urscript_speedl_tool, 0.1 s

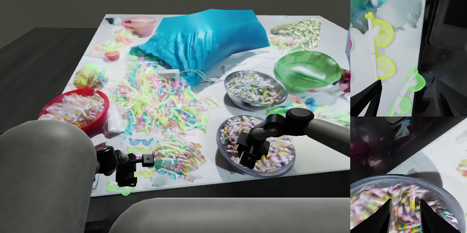R 270 581 351, -5 100 -7, -86 -1 50, 34. L -167 669 314, 17 99 2, 19 -1 -98, 66. Base. Camera 757, 0 71 70, 100 0 0

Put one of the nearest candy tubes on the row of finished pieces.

speedl(in_tool([0.000, 0.000, 0.000, 0.00, 0.00, 0.00]), a=5) # right
rq_move(159) # right
speedl(in_tool([0.000, 0.000, 0.000, 0.00, 0.00, 0.00]), a=5) # left
rq_move(72) # left
set_base([0.048, 0.000, 0.00])
